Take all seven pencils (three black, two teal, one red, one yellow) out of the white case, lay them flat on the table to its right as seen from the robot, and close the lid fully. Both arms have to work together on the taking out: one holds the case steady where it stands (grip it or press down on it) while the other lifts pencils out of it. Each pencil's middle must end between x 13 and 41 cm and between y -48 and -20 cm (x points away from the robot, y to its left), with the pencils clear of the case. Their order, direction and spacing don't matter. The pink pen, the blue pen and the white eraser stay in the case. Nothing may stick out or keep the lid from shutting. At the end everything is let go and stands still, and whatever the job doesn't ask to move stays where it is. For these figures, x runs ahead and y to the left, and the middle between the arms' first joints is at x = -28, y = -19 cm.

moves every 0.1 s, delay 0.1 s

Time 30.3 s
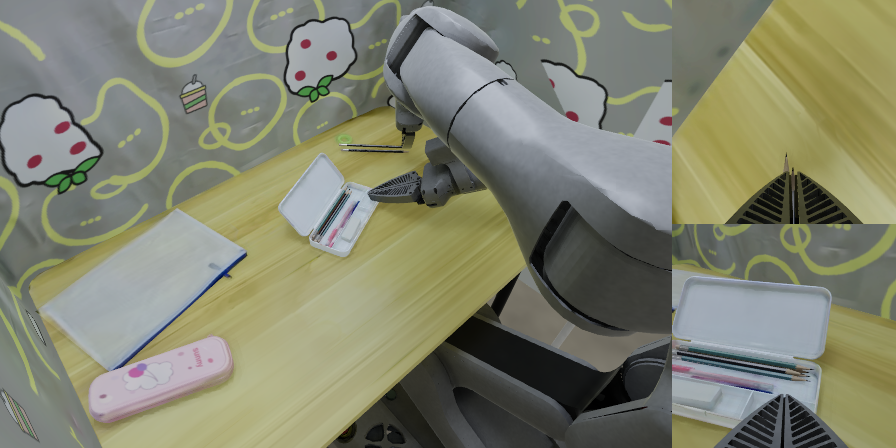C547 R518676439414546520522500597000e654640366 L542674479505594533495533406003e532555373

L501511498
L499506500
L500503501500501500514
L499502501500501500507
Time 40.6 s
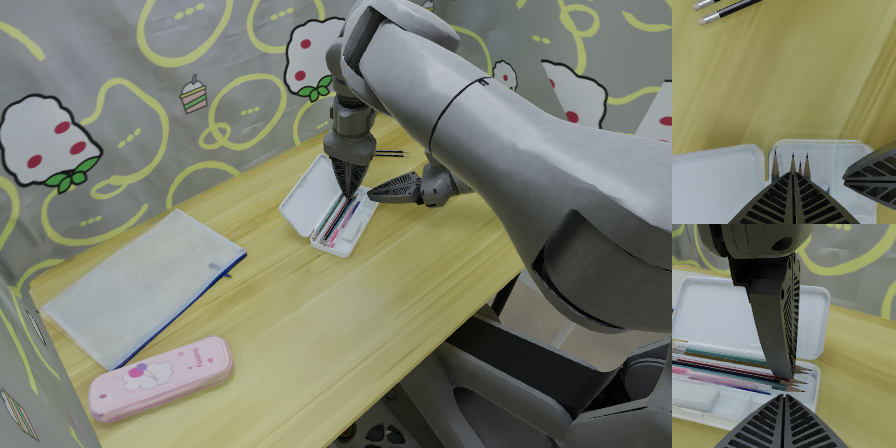C547 R518676439413546520522500597000e654640366 L507678441501600504591501457000e520550369

R502504500 L497503501
R502503500 L495502502
R502503500 L493502503
R502503500 L492501503
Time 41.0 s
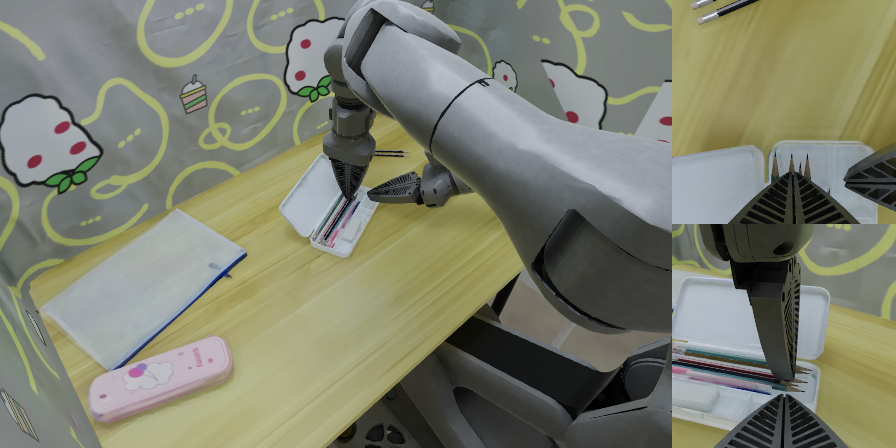C547 R518676439413546520522500597000e654640366 L506679441502600504591500458000e521551370

R502503500 L495501501
R501503500 L498500500
R502503500 L499499499
R502503500 L500498499
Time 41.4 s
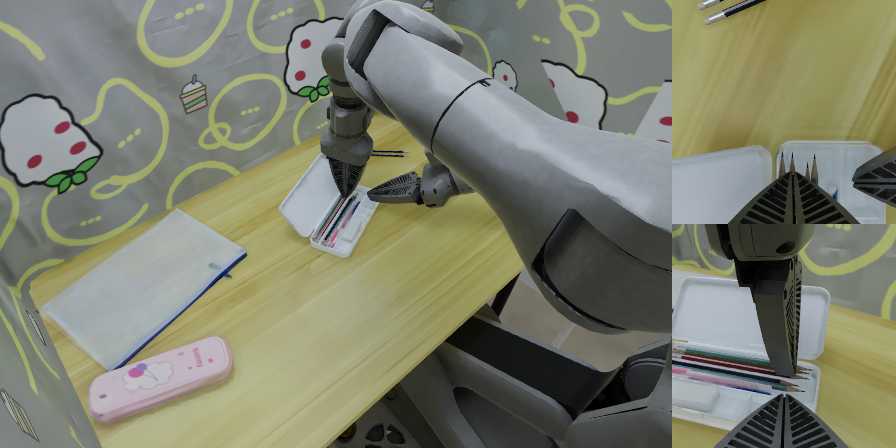C547 R518676439413546520522500597000e654640366 L505679442501600504590501457000e521551370

R502503500 L501494499e503494500
R502503500 L503491498e502491500
R502503500 L502491502
R502503500 L502494500500500500517
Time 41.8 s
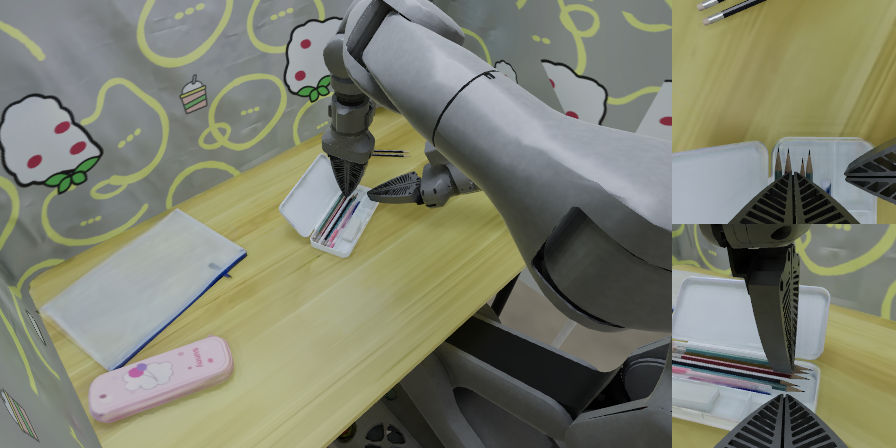C547 R518676439413546520522500597000e654640366 L506676441501600504590501457000e521549370

R501503500 L502496497500500500517
R501503500 L503496496500500500511
R502503500 L503495497
R502504500 L503496497
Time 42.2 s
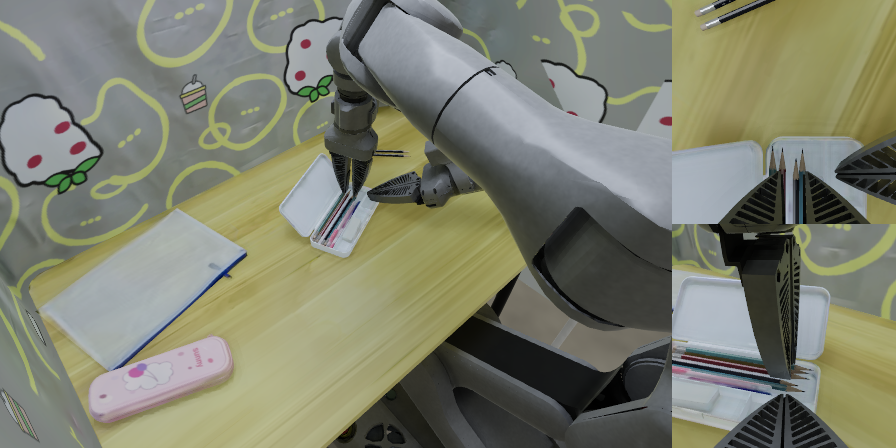C547 R518676439413546520522500597000e654640366 L507675440501600504590501457016e520547369

R502503500 L503496497
R502503500 L502496497
R502503500 L501497498
R502503500
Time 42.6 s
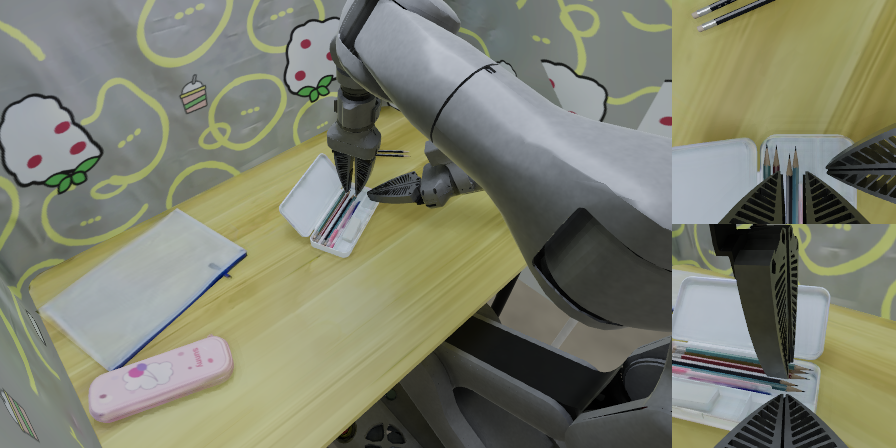C547 R518676439413546520522500597000e654640366 L509673440501600504590501457016e519545368

R501503500 Le504499502
R501503500 Le504499502
R502503500 L500499503
R502504500
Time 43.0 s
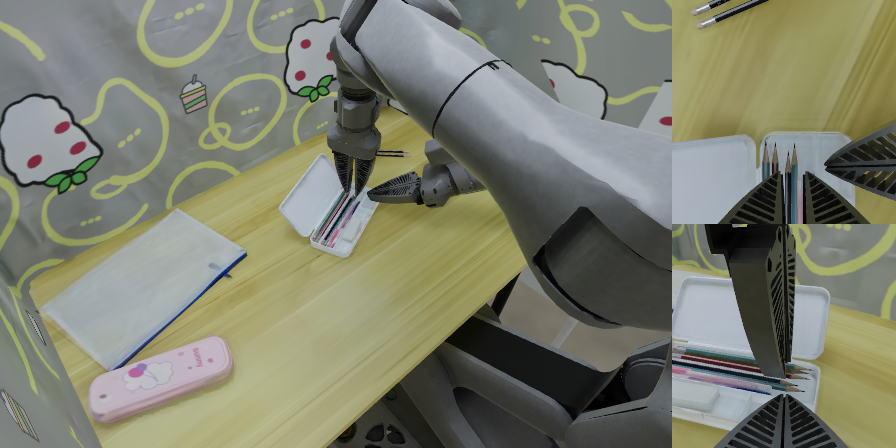C547 R518676439413546520522500597000e654640366 L509673439501600504590500457016e520544368

R502503500 L498501500
R502503500 L498501500
R501503500
R501503500
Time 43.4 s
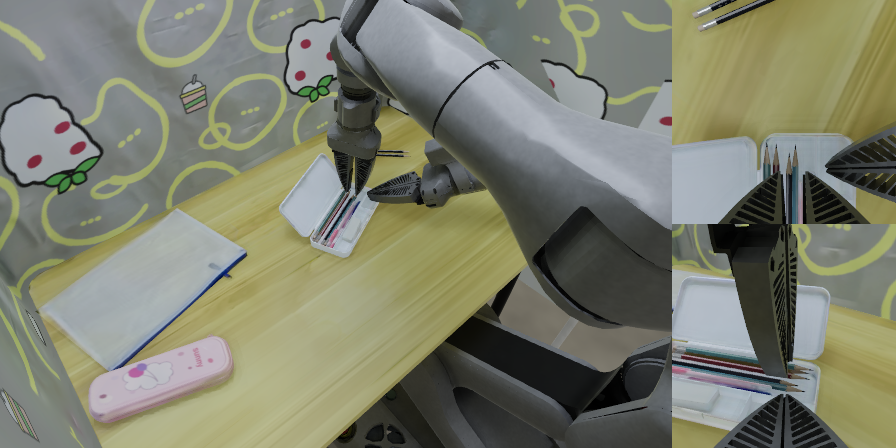C547 R518676439413546520522500597000e654640366 L509673439501600504590501457016e520544368

R502503500
R502503500
R502503500
R502503500 L501500500500500500506
R501503500 L501500500500500500506
R502503500
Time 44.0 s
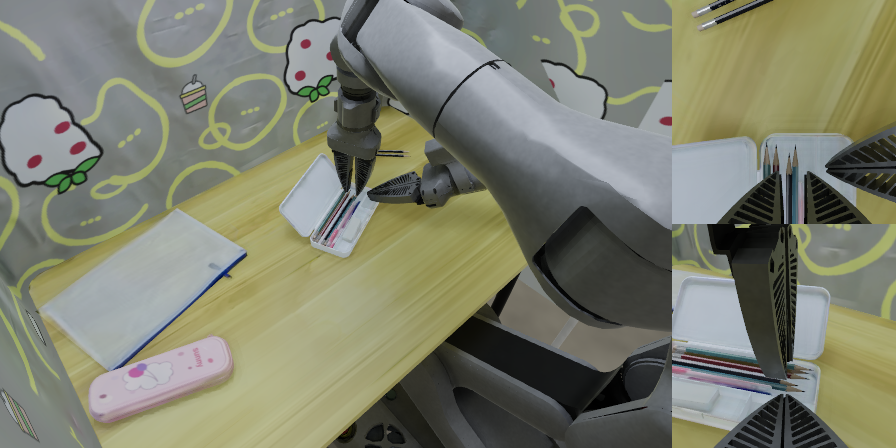C547 R518676439414546520522500597000e654640366 L509673439501600504590501457021e520544368

R502503500
R501503500
R502503500
R502503500 L501505502500500500495
R501503500 L502509504500500500495
R501503500 L502512504
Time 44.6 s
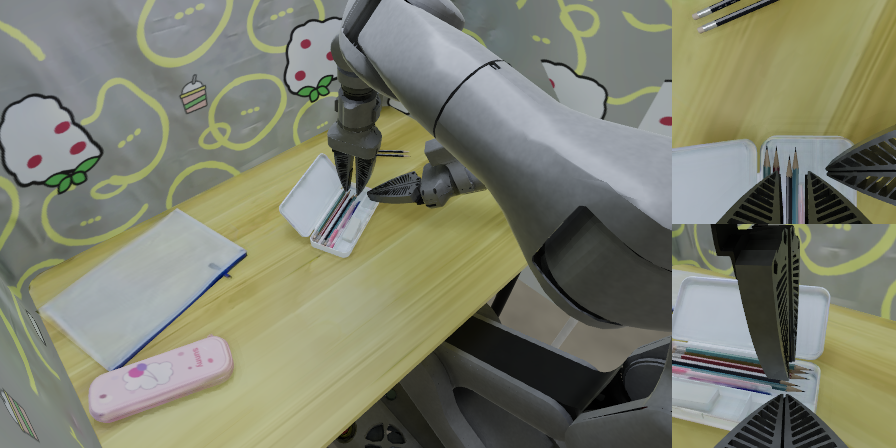C547 R518676439414546520522500597000e654640366 L509674440501600504590501457018e521545369

R502503500 L500512502
R502503500 L499509501
R502503500 L498507500
R502503500 L498505500
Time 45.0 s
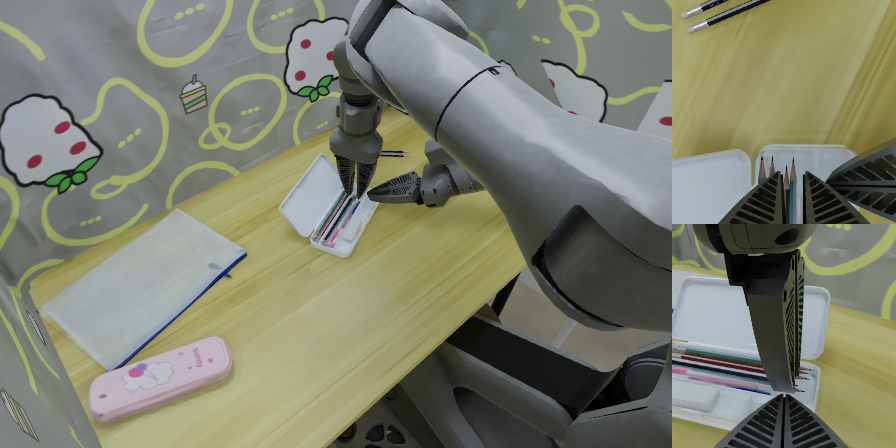C547 R518676439414546520522500597000e654640366 L510677441502600504591500457016e522548370

R501503500 L497505499
R501503500 L496505499
R502503500 L497506499
R502503500 L497506498
